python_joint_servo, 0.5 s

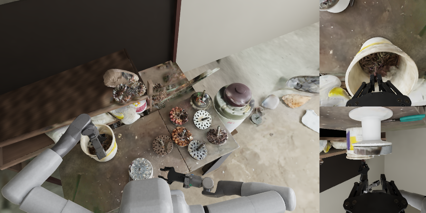R joints 67 83 -125 -134 -140 23 -2, 227 -44 163, 33 91 -24, -94 34 0, 32. L joints -135 50 139 -97 -16 -32 -74, 412 285 224, 0 0 -100, -40 92 0, 7. Camera 19 -29 1276, 50 -3 -87, -9 -100 -1
right.servo_j([1.169, 1.445, -2.176, -2.335, -2.437, 0.409, -0.027])
right.gripper.move(0.032)
left.servo_j([-2.357, 0.880, 2.427, -1.702, -0.286, -0.565, -1.297])
left.gripper.move(0.007)

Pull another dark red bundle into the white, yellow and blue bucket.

left.servo_j([-2.144, 0.943, 2.378, -1.633, -0.088, -0.591, -1.179])
left.gripper.move(0.000)
